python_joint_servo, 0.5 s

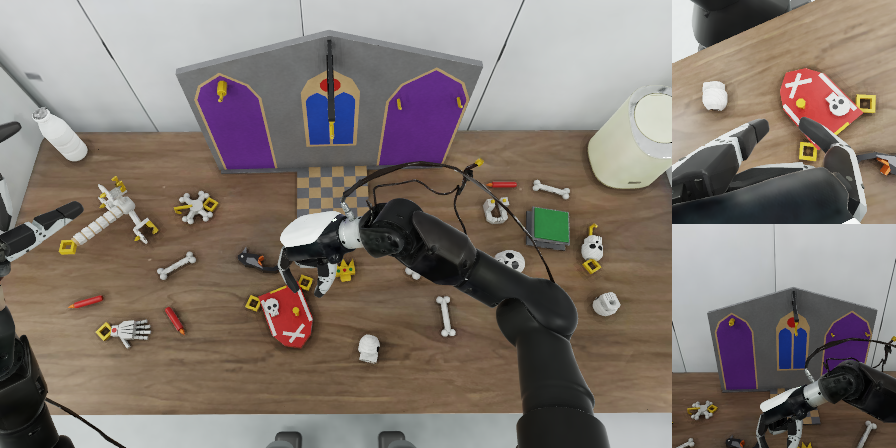R joints -56 -20 52 5 -10 7 56, 364 51 90, -52 -2 -86, 29 94 -20, 29, tips -9 130 178, -6 180 172, -12 129 110, -34 125 105, -51 127 109. L joints -13 39 26 -25 3 0 -9, 409 325 407, 53 -84 -10, 31 9 95, 101, tips 60 89 168, 57 218 158, 41 131 105, 62 128 97, 78 128 96. Camera 149 0 849, 41 0 -91, -1 -100 0
right.servo_j([-0.983, -0.343, 0.901, 0.083, -0.182, 0.127, 0.971])
right.gripper.move(0.029)
right.move_thumb(-0.009, 0.130, 0.178)
right.move_index(-0.006, 0.180, 0.172)
right.move_middle(-0.012, 0.129, 0.110)
right.move_ring(-0.034, 0.125, 0.105)
right.move_little(-0.051, 0.127, 0.109)
left.servo_j([-0.219, 0.678, 0.455, -0.436, 0.044, -0.004, -0.157])
left.gripper.move(0.101)
left.move_thumb(0.060, 0.089, 0.168)
left.move_index(0.057, 0.218, 0.158)
left.move_middle(0.041, 0.131, 0.105)
left.move_ring(0.062, 0.128, 0.097)
left.move_little(0.078, 0.128, 0.096)

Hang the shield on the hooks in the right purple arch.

right.servo_j([-1.035, -0.298, 0.987, 0.178, -0.122, 0.090, 0.935])
right.gripper.move(0.027)
